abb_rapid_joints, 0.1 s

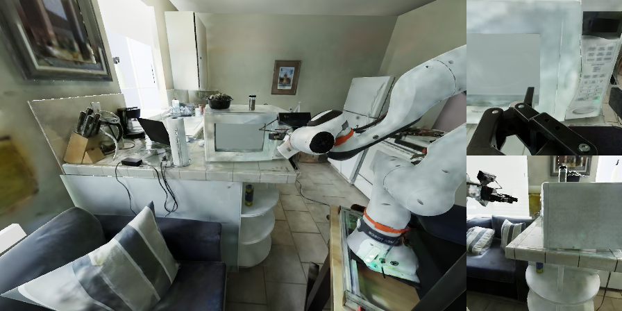R joints 12 -34 -3 -159 -95 118 -58, 455 -127 540, 56 -80 -23, -82 -58 0, 85. Camera 269 670 775, 46 -79 -41, -86 -51 1
MoveAbsJ [11.8,-34.1,-3.0,-159.1,-95.1,117.9,-58.0], vmax, fine, tool0;
g_MoveTo 85.2;

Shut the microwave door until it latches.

MoveAbsJ [11.6,-33.5,-2.9,-158.8,-95.2,117.8,-57.8], vmax, fine, tool0;
